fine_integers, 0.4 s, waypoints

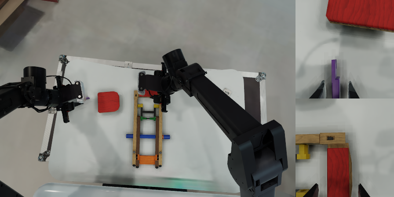R 417 -4 42, -1 49 -87, 100 4 1, 44. L 369 274 17, 16 -47 -87, -95 -32 0, 24. Camera 226 3 759, 22 1 -98, 7 -100 0
41685,-425,4193,-18974,-19768,-5067,4357,36911,27449,1723,22565,-16113,6040,2421

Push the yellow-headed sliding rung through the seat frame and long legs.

41685,-404,4208,-18964,-19761,-5073,4417,36925,27370,1309,22707,-15987,6010,2306
